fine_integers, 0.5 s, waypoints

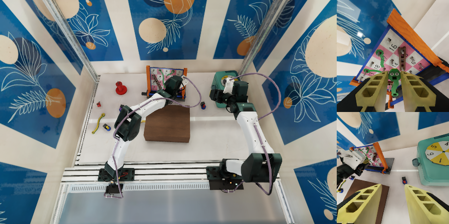R 380 -258 256, 77 31 -56, 13 -93 -34, 43. L 525 -29 188, 89 -9 -44, -40 -59 -70, 23. Camera -146 7 973, 50 0 -87, -2 -100 -1
38012,-25774,25596,-24852,408,-12222,4306,52504,-2941,18833,-20761,11273,-13599,2272

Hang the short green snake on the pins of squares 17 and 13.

38011,-25774,25595,-24860,413,-12205,4410,53874,-3290,22287,-20438,10518,-14981,0
